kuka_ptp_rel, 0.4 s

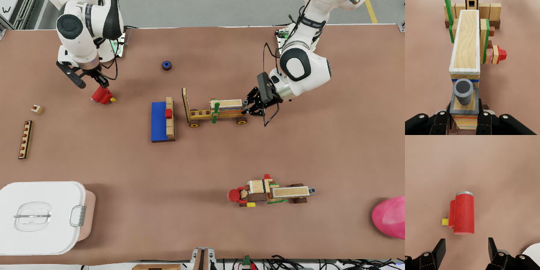R joints -29 -40 58 -163 27 123 44, 274 -453 147, -14 -25 -96, -66 -70 28, 63. L joints -32 11 1 -144 -97 145 144, 392 195 92, 6 -70 -71, -100 -8 -1, 32. Camera 830 28 933, -35 -2 -94, 0 100 -2

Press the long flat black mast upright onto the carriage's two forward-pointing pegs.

R: PTP_REL {A1 0.34, A2 -0.49, A3 -0.18, A4 -0.45, A5 0.48, A6 0.15, A7 -0.57}
R: GRIP(63.8)
L: PTP_REL {A1 0.01, A2 0.01, A3 0.00, A4 -0.03, A5 -0.05, A6 -0.01, A7 0.07}
L: GRIP(0.0)
